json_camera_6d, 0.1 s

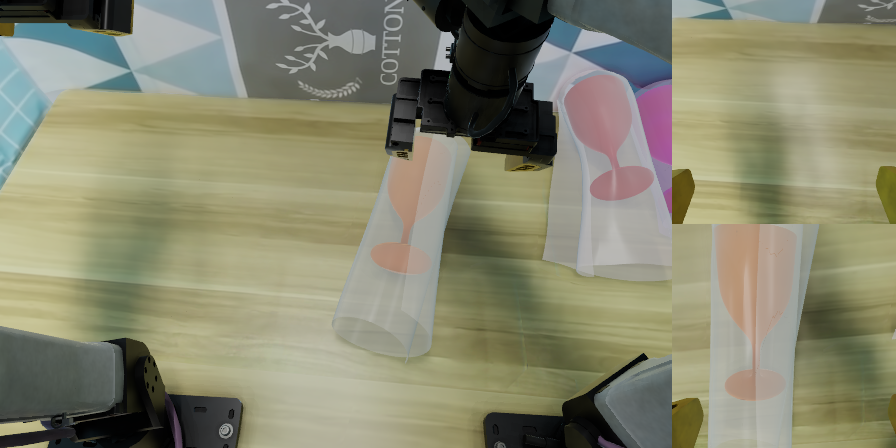R 128 -71 486, 7 37 93, 98 13 -12, 94. L -241 -174 409, 4 7 100, 100 2 -5, 94. Camera 551, -3 -55 -83
{"right": {"position": [0.128, -0.071, 0.486], "rotation": [0.162, -0.920, 0.356, 0.984, 0.126, -0.123], "gripper": 0.094}, "left": {"position": [-0.241, -0.174, 0.409], "rotation": [0.022, -0.997, 0.071, 0.999, 0.019, -0.046], "gripper": 0.094}}

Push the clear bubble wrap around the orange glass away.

{"right": {"position": [0.110, -0.060, 0.503], "rotation": [0.223, -0.899, 0.377, 0.971, 0.172, -0.163], "gripper": 0.094}, "left": {"position": [-0.241, -0.174, 0.409], "rotation": [0.022, -0.997, 0.071, 0.999, 0.019, -0.046], "gripper": 0.094}}
